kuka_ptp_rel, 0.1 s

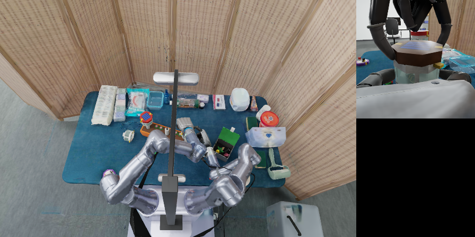R joints 48 -93 -1 -104 -46 85 28, 408 -97 168, 27 96 -1, 96 -27 0, 69, tips -15 87 132, -23 147 134, -28 82 85, -45 82 78, -63 85 72. L joints -137 -94 -10 -66 -79 77 61, 412 -83 209, 8 -24 -97, 97 25 1, 73, tips -1 78 136, 12 144 149, 16 84 79, 34 89 74, 51 88 66. Camera -188 -7 1331, 52 -1 -85, 2 -100 3

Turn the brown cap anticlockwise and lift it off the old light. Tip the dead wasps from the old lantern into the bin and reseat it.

R: PTP_REL {A1 -0.19, A2 -1.05, A3 0.62, A4 -0.46, A5 0.85, A6 1.41, A7 -1.41}
R: GRIP(23.3)
L: PTP_REL {A1 -0.92, A2 -2.95, A3 -0.53, A4 6.59, A5 -1.94, A6 2.45, A7 2.08}
L: GRIP(26.9)
